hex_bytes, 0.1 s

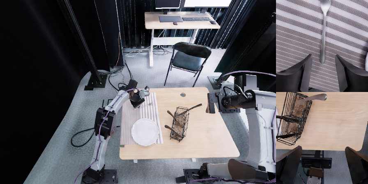R 407 567 319, -2 87 50, 100 1 3, 87. L -16 812 517, 50 85 19, 36 0 -93, 45. Camera 878, -2 78 62, 100 2 0

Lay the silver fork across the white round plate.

8008008008008008000008008008007FA7F38037C2
